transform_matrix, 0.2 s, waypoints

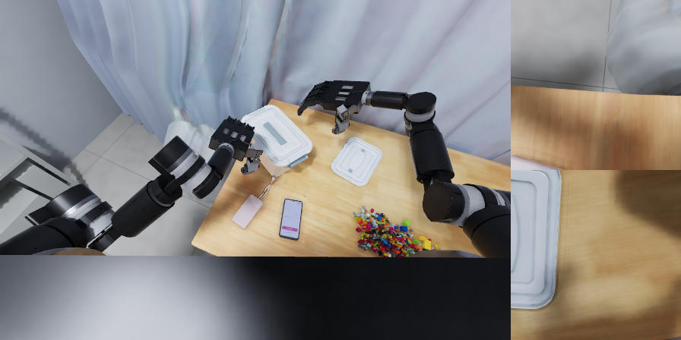R 722 -298 229, -30 62 -73, 92 -1 -39, 117, tips -37 84 168, 70 210 227, 67 238 202, 63 257 170. L 536 60 234, 10 -68 -73, -73 -55 41, 117, tips -34 -91 164, 54 -218 212, 49 -245 186, 47 -262 154. Base. Camera 114 1 904, 50 1 -86, 1 -100 0
right matrix: 0.252 0.919 -0.303 0.722 0.788 -0.013 0.615 -0.298 0.561 -0.394 -0.728 0.229; gripper: 0.117; thumb: -0.037 0.084 0.168; index: 0.070 0.210 0.227; middle: 0.067 0.238 0.202; ring: 0.063 0.257 0.170
left matrix: 0.680 -0.727 0.100 0.536 -0.488 -0.549 -0.679 0.060 0.548 0.413 -0.728 0.234; gripper: 0.117; thumb: -0.034 -0.091 0.164; index: 0.054 -0.218 0.212; middle: 0.049 -0.245 0.186; ring: 0.047 -0.262 0.154
base: 0.000 0.000 0.000

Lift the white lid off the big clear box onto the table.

right matrix: 0.251 0.920 -0.302 0.722 0.790 -0.014 0.612 -0.299 0.559 -0.392 -0.731 0.222; index: 0.069 0.210 0.227; middle: 0.066 0.238 0.202
left matrix: 0.679 -0.727 0.101 0.538 -0.486 -0.549 -0.680 0.059 0.550 0.413 -0.726 0.227; ring: 0.046 -0.262 0.154
